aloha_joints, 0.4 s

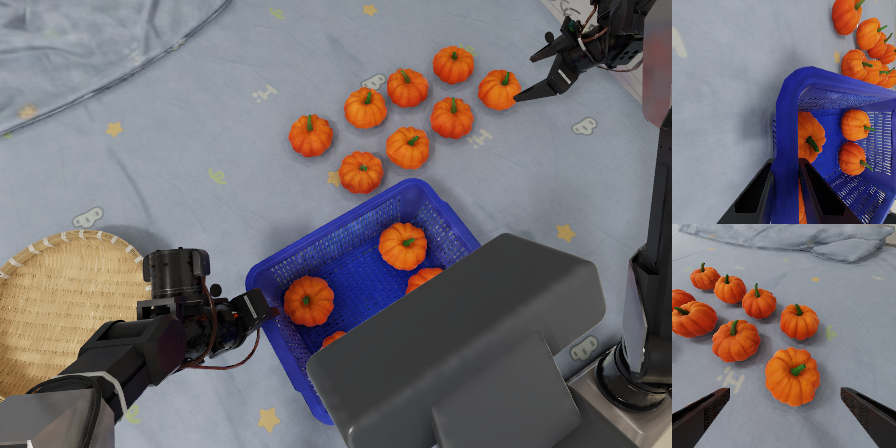R joints -38 128 -105 35 41 -60, 443 -550 96, 46 26 -85, 51 -86 1, 94. L joints -29 112 -73 20 -20 -26, 324 72 90, -3 -54 -84, -3 -84 54, 17. Camera 176 46 747, 31 -20 -93, -54 -84 0
[-0.508, 1.953, -1.273, 0.344, -0.351, -0.453, 0.18, -0.670, 2.237, -1.830, 0.605, 0.722, -1.039, 0.99]

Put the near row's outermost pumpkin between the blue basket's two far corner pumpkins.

[-0.508, 1.953, -1.273, 0.344, -0.351, -0.453, 0.00, -0.677, 2.261, -1.878, 0.621, 0.720, -1.024, 1.00]
